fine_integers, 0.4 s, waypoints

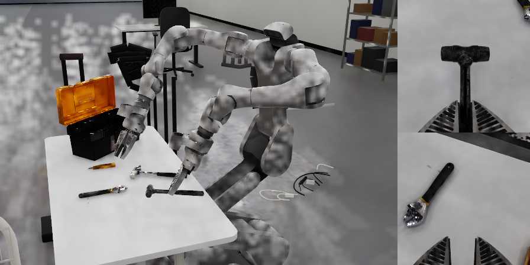R 386 -183 103, 54 19 -82, 32 -95 -1, 31. L 323 193 90, 43 -19 -88, -47 -88 -3, 14. Base. Camera 913 1469 824, -45 -82 -34, -88 48 0
38618,-18343,10289,-28672,-4613,-8904,3050,32258,19324,8994,28784,-7231,7290,1357,0,0,0

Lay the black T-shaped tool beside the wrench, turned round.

34327,-10798,12364,-25852,-9874,-9312,3132,31417,11171,9650,26873,-11657,7163,0,-1,0,-1
